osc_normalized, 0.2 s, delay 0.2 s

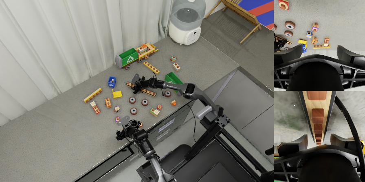R 556 17 28, 62 34 -70, -48 88 0, 52. L 249 304 197, 67 0 -74, -1 100 -1, 85. Camera -135 486 1302, 43 -30 -85, -58 -81 0

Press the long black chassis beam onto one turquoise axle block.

[0.007, 0.002, -0.023, 0.000, 0.000, 0.000, -0.20, 0.000, 0.000, 0.000, 0.000, 0.000, 0.000, -1.00]
